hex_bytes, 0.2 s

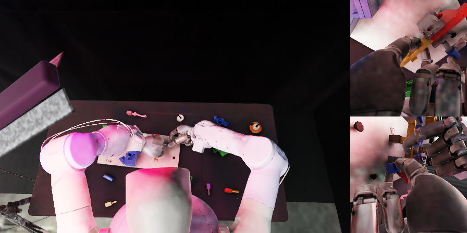R -32 1141 363, -70 53 -47, -6 -70 -71, 14, tips -47 -78 196, -45 -99 196, -28 -74 101, -8 -76 93, 11 -84 84. L -95 1146 335, 6 94 33, 100 -4 -9, 6, tips -42 88 189, -43 102 189, -28 79 96, -7 80 91, 12 87 82. Camera 1201, 0 91 41, 100 0 0

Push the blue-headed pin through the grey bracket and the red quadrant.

7ED80681A800800800FFF800800800800800800800800800800800800800800800800800800800800800FFF800800800800800800800800800800800800800800800
